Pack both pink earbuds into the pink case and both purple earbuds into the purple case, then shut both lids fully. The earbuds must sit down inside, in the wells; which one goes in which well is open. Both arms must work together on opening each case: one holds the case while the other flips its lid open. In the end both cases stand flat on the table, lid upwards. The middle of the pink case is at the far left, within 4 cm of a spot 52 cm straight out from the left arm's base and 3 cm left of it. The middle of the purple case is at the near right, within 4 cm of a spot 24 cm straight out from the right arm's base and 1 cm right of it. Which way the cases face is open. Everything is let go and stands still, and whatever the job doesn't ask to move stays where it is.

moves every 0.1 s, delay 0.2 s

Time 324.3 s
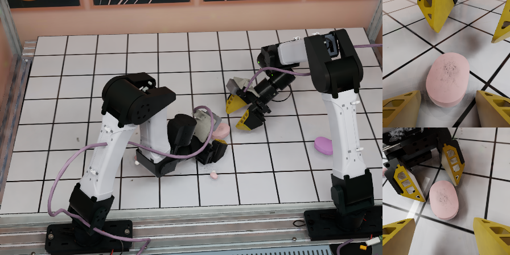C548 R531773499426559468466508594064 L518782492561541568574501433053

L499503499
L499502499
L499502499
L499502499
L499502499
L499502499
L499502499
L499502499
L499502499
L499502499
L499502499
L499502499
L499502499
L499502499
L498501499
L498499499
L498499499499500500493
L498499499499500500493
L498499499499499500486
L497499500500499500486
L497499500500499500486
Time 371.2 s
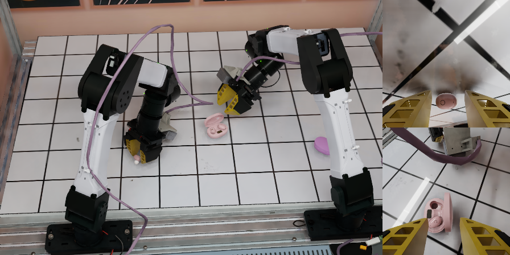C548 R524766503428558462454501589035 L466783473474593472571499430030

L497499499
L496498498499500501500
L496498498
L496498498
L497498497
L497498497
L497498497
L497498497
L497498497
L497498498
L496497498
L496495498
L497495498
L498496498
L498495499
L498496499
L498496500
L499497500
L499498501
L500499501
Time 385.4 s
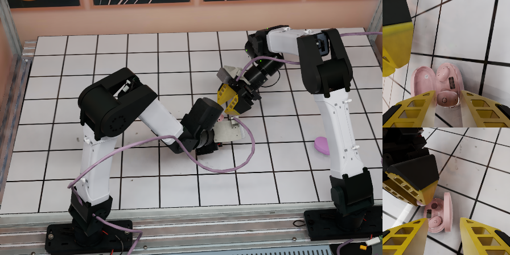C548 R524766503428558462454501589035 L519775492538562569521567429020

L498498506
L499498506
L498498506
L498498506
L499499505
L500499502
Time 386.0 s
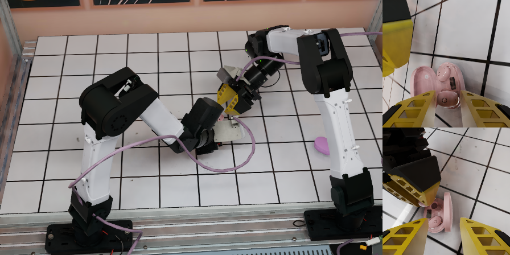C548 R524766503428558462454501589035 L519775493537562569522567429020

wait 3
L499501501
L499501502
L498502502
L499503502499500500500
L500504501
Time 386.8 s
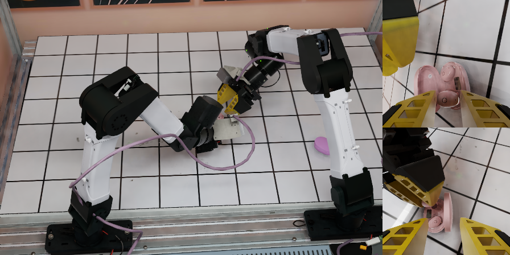C548 R524766503428558462454501589035 L519775494537561570522567429020

L501504500499500500500
L501503500
hold
hold
hold
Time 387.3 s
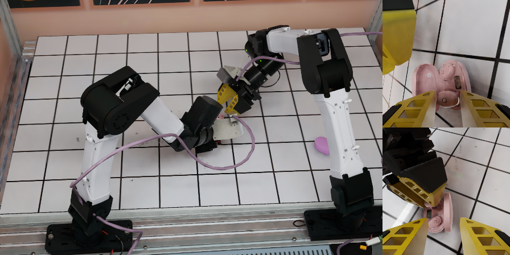C548 R524766503428558462454501589035 L518776494536562570522567429020

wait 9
L500501499499500501514
L500501499499500501507
L499502499
L497505497
R500497501501506500500 L497504497
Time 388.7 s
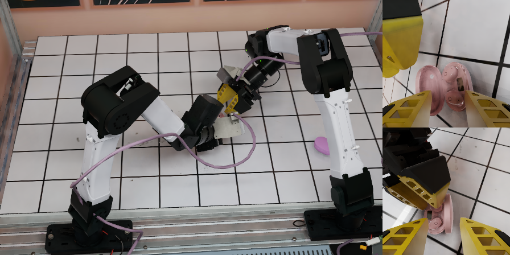C548 R524766503428558462454501589035 L519775495536561570523567430028

R500494502502512500500 L497503497
R501489502503516501500 L499496495500500500500
R499483506504519503500 L500488494501501499500
R498492509503515502500 L500476489503502496500
R497503509500510501500 L499464483505503494500
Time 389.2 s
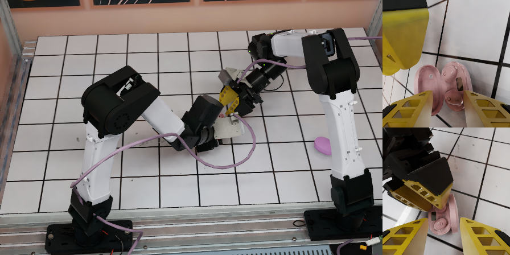C548 R525765501425559469462500592035 L519775495536561570524567430028

R497510508498506500500 L501454486507503492500
R499513504497503500500 L504450492509502490500
R500513500497502499500 L505460495505500485526
R501513499496502499500 L502472495501499482526
R501513499496502499500 L500480495498497478514
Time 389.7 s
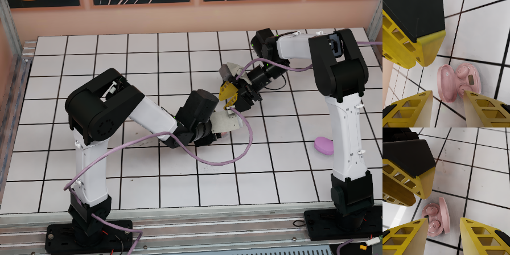C548 R524762503422558478471497596035 L518765493540556573527569433034

R501513498496501499500 L502480496497497474500
R501513498496501499500 L501479500497496471500
R501513498496501499500 L501478501498496469500
R501513498497501499500 L501481501497497469500
R501511498497501499500 L502484501497497469500
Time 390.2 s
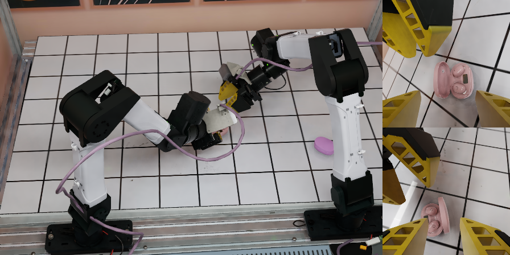C548 R524762503422558478471497596035 L516766491546554571543556429053

R501506500 L502490501495498470500
R500502501 L502498500494498471500
L500507498491498473500
L500509497491499474500
L503498498495500479500
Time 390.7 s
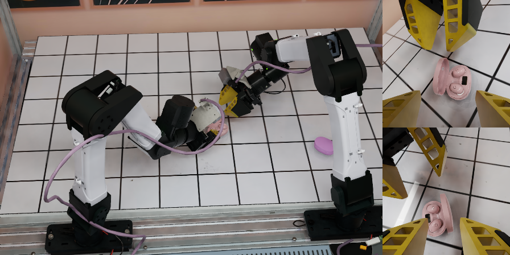C548 R524766502422558477472500596035 L513770492556547568563529428053

L505495498497500480500
L505493498498500482500
L503498497497500484500
L500498497497500487500
L502495497499501490500
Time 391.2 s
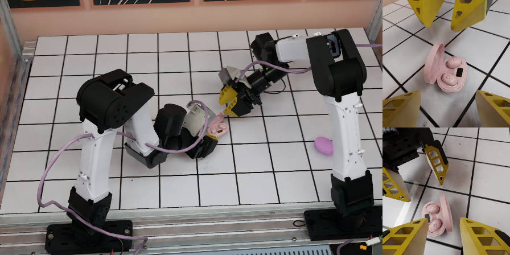C548 R524766502422558477472500596035 L512776491561545565569510429053

L502494497501502493500
L502497496501502495500
L501498496502502497500
L500498496502501497500
L500498497502501498500
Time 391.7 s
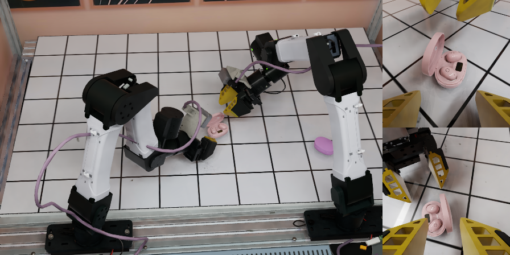C548 R524766502422558477472500596035 L512779491563544563570501429053

L500496497502501498500
L501494497503501497500
L501494498503501497500
L501494498503501497500
L501493498503501498500
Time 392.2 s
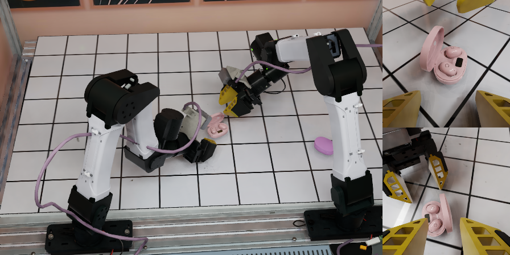C548 R524766502422558477472500596035 L512780490563545563570500429053

L501492498503502497500
L501492498503502498500
L501493499503501498500
L501494501
L501495501
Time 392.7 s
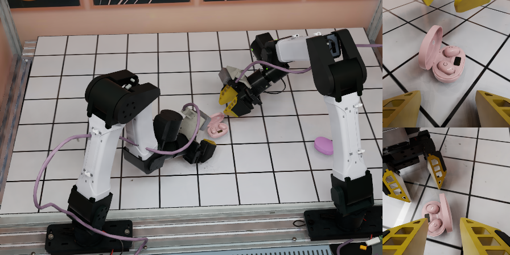C548 R524766502422558477472500596035 L512780489564544563570500428053

L501497500
hold
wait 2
R491500498 L504505503
R485501496 L507509506
R482501495 L509511507
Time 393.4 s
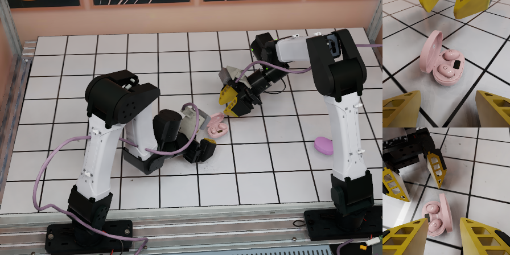C548 R524766502422558477472500596035 L512779490565542563570500428053

R484506495 L510510509
R488510496 L510505510
R493513497 L510502510
R495516498 L509503509
R496516495 L509504509
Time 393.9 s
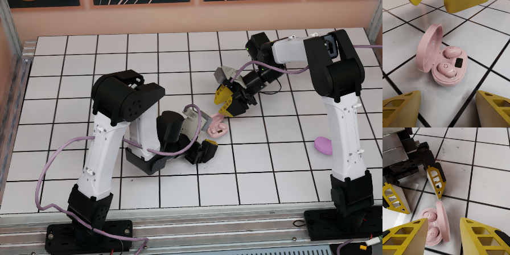C548 R521766503421558478473500596035 L513782491565543563570500428053

R497515494 L510504509
R497514493 L510504509
R497512494 L509505507
R496510495 L507507504
R496507496 L505508502
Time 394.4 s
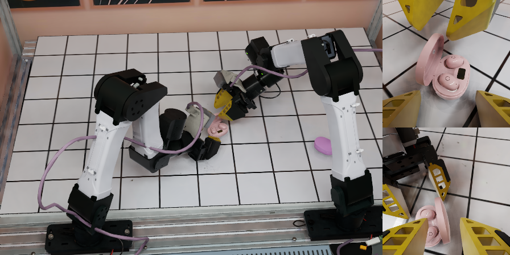C548 R521770502421558478473500596035 L515781494565541564570500428053

R496506496 L504508502
R497506495 L504507502
R497506495 L504507502
R497505495 L503507501
R497504496 L502505500
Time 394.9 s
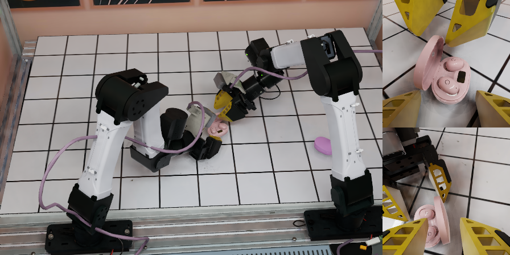C548 R521770502421558478473500596035 L516781494565541564570500428053

R499503498 L500504500
L499503500
L499502500
L499502500
L499502500
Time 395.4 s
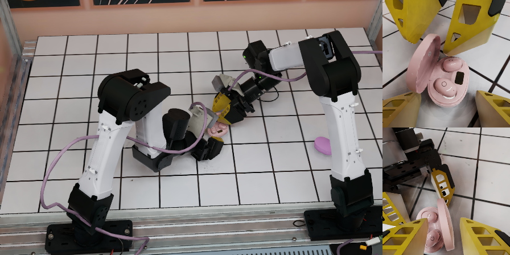C548 R520771501422558477473501596035 L517782495565541564570501428053

L499502500
L499502500
hold
L499502499
L499502499
L499502499
L499502499
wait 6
L499500499
L499499499
L499499499500500500493
L499499499500500500493
L499499499500500500486
L499499499500500500486
L499499499500500500486
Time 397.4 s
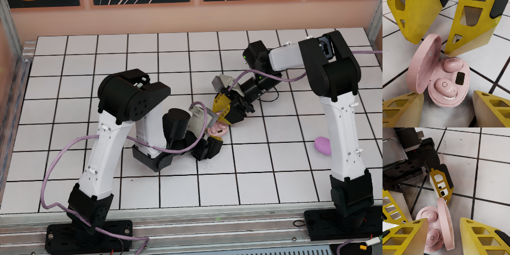C548 R520772501422558477473501596035 L517782495565541564570500428045

L499499499500500500488
L499499499500500500493
L499499498500500500493
R502500497 L499499499500500500493
R504500493
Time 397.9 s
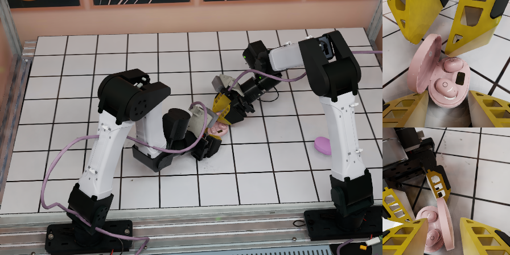C548 R520772501422558477473501596035 L517782495565541564570500428037

R505498491
R504493492
R503488494504500502500
R504487492504500502500
R506487490
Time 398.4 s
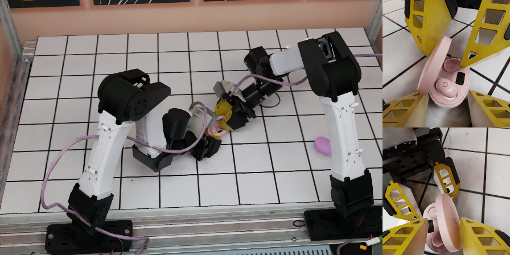C548 R521775498422558476473503596035 L517782495565541564570500428037

R506489490
R506490489
R507492488
R507495487
R508498486
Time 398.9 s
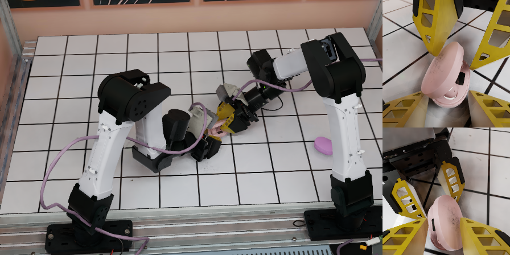C548 R523774495421557478473499596035 L517782494565541563569500428037

R507502487
R507505488
R504504494
R504507494
R505507495499500497500
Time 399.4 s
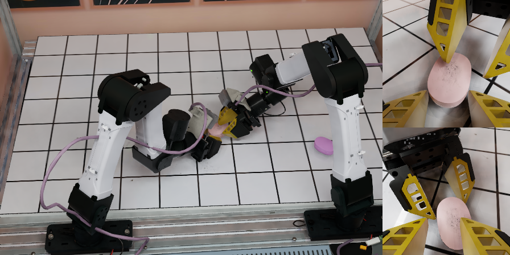C548 R524776493420556478472498596036 L517782494565541563569500428037

R505507495499501496500
R506506496499501496500
R505506495499501496500
R506506496499501495500
R506506496499501495500
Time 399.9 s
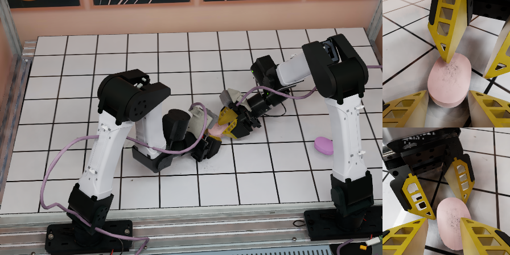C548 R524776493419555478472497596036 L517782494565542563569500428037

R508494500501502496500
R510484502503503497500
R509482502503502497500
R512477503503504497500
R513473506503504499500
R514470507503505500500
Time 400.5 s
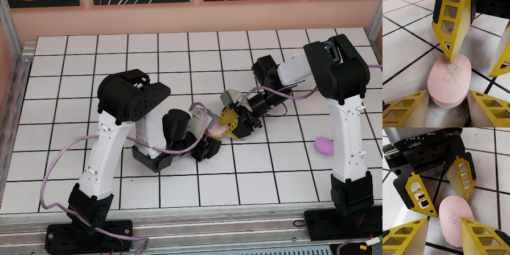C548 R525776492420556479473498596036 L517782494565542563569500428037

R513472506502504500500
R511475504502503500500
R509477503
R508476504502502500500
R508475505503503500500
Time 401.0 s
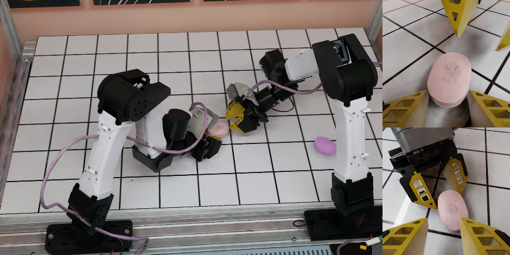C548 R529771494420557483478498597036 L517782494565542563569500428037

R507473506504503501500
R506474506505502501500
R504478505504501501500
R503481504503501501500
R502481504504501501500
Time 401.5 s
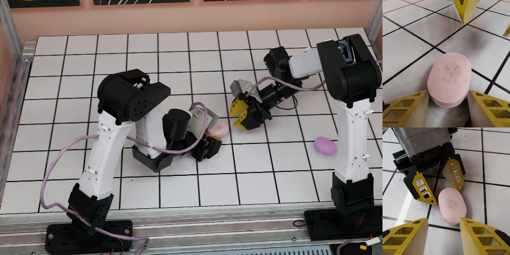C548 R531769494420558484480499598036 L517782494565542563569500428037

R502481504504501501500
R502481505504501501500
R502483504504501501500
R501489504
R500494503
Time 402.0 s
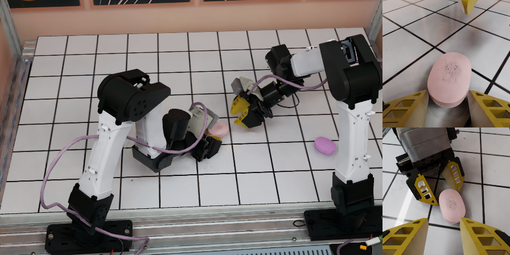C548 R531766494419557485481498598036 L517782494565542563569500428037

R499498502
R499499502
hold
hold
hold
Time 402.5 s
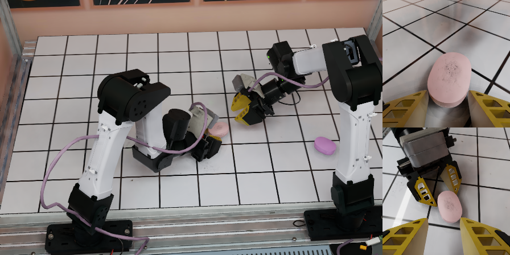C548 R532764495419557487481496598036 L517782494565542563569500428037

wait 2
L502487502503500498490
L504475505505500496490
L505470505506500495490
L506466506508500494490
L505471506507500495490
